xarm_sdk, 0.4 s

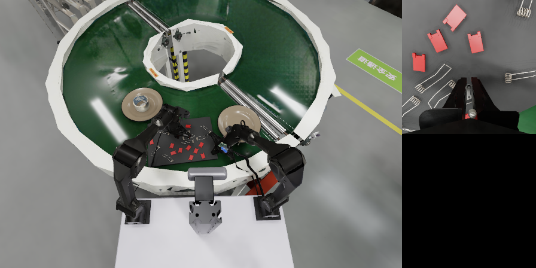R 255 -66 29, -2 45 -89, 73 62 29, 0. L 344 114 52, 4 -2 -100, 49 87 0, 5. Camera -138 11 997, 46 -2 -89, -4 -100 0
right.set_servo_cartesian([255.2, -66.2, 29.0, 161.8, -19.8, 136.8])
right.set_gripper_position(0)
left.set_servo_cartesian([343.5, 114.2, 52.3, 179.8, 2.8, 150.7])
left.set_gripper_position(54)

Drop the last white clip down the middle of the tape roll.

right.set_servo_cartesian([254.7, -67.9, 15.9, 162.9, -19.4, 136.3])
left.set_servo_cartesian([365.5, 134.8, 71.2, 179.0, 6.7, 154.6])
left.set_gripper_position(0)
